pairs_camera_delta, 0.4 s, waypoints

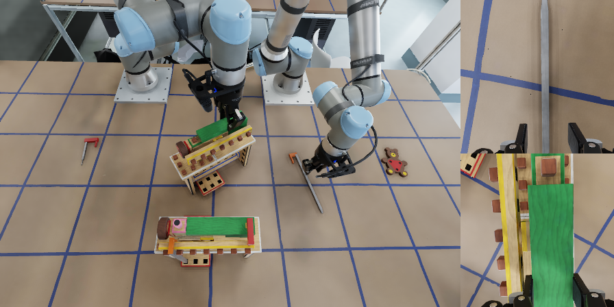R -10 -95 655, -4 50 87, -53 -75 40, 40. L 316 65 827, -4 50 87, -97 19 -16, 44. Camera 809, 4 -50 -87

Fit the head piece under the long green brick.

R: position x=+0 y=+0 z=+0 rotation rx=+0.0 ry=-0.1 rz=+0.0 grip=+26 | L: position x=+0 y=+0 z=+0 grip=-1
